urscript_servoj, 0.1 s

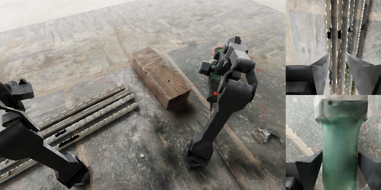R joints -33 110 86 -47 -2 -6, 370 -458 86, 29 -15 -95, -44 -90 0, 60. L joints 39 96 91 -85 0 105, 229 416 176, 0 0 -100, -91 -41 0, 34. Camera -118 3 709, 56 -9 -82, -14 -99 1
servoj([-0.5678, 1.9268, 1.4925, -0.8121, -0.0335, -0.1085]) # right
rq_move(77) # right
servoj([0.6804, 1.6730, 1.5879, -1.4905, 0.0007, 1.8282]) # left
rq_move(154) # left

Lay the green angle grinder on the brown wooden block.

servoj([-0.5017, 1.8912, 1.5821, -0.9377, -0.0373, -0.1217]) # right
rq_move(196) # right
rq_move(153) # left
